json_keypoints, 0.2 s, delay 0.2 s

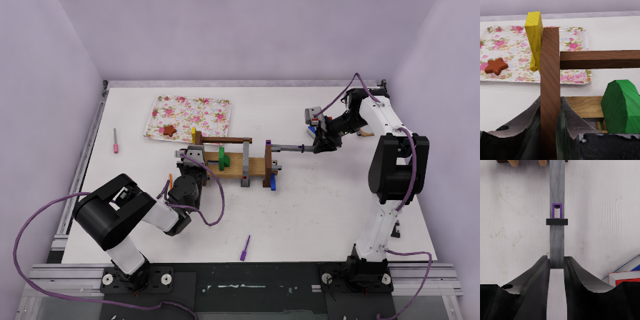R 383 -222 107, 1 69 -72, 100 -3 -2, 13. L 347 146 124, 100 -5 2, -5 -100 0, 14. Camera -189 24 952, 53 -1 -85, 0 -100 0
{"right": {"points": [382.6, -305.3, 193.6, 367.2, -221.7, 107.4, 399.8, -222.8, 106.7]}, "left": {"points": [227.0, 152.2, 121.9, 346.0, 129.3, 124.1, 347.7, 163.3, 124.2]}}

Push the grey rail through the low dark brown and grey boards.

{"right": {"points": [385.1, -277.8, 196.0, 376.0, -192.9, 111.1, 396.0, -193.4, 110.8]}, "left": {"points": [227.1, 150.1, 122.0, 346.7, 135.9, 124.5, 347.4, 155.9, 124.5]}}
